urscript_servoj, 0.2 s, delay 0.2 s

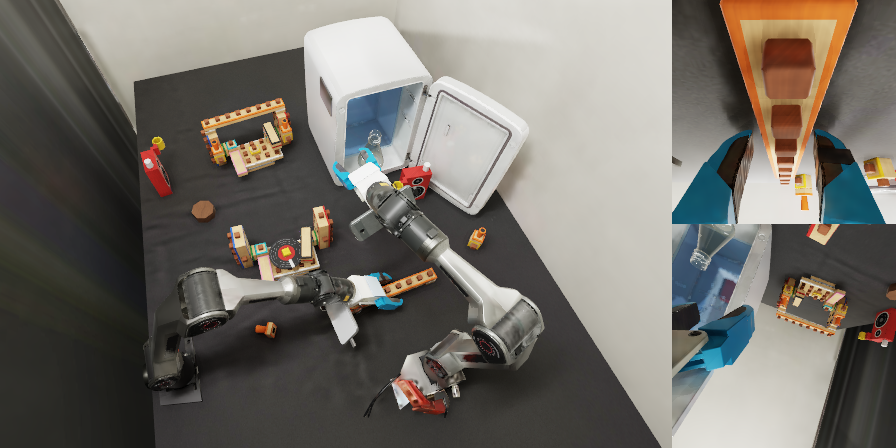R joints 20 76 -73 -30 43 -26, 431 -111 280, 79 21 -57, -43 86 -28, 55. L joints 3 116 -71 3 10 -48, 194 -221 22, 23 -60 -76, 94 35 0, 54. Camera -191 -45 1030, 51 -3 -86, -3 -100 1
servoj([0.3482, 1.3329, -1.2733, -0.5191, 0.7455, -0.4608]) # right
rq_move(150) # right
servoj([0.0478, 2.0243, -1.2450, 0.0457, 0.1820, -0.8370]) # left
rq_move(151) # left

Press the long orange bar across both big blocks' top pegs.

rq_move(149) # right
servoj([0.0532, 2.0309, -1.2441, 0.0497, 0.1687, -0.8375]) # left
rq_move(149) # left
